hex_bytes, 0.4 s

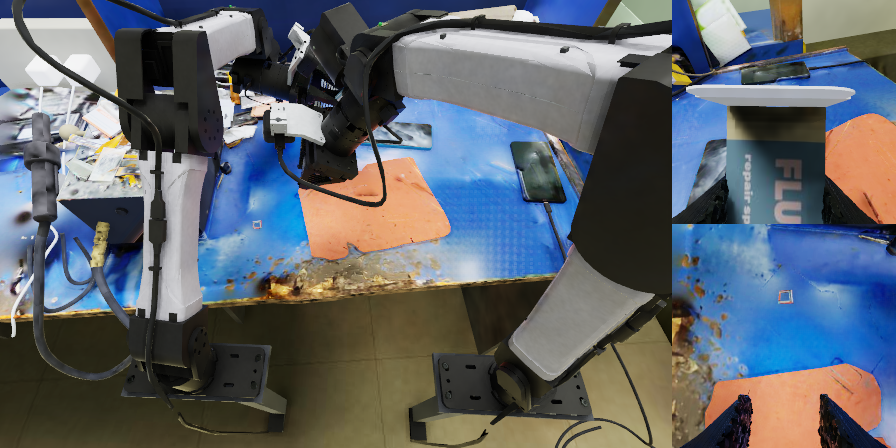R -59 411 347, -56 83 1, -7 -7 100, 35. L 1 408 518, 96 22 -18, -20 9 -98, 37. Camera 562, -2 85 53, 100 3 0

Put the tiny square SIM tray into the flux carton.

90176DA808887B477F9D9800800800800800800A23
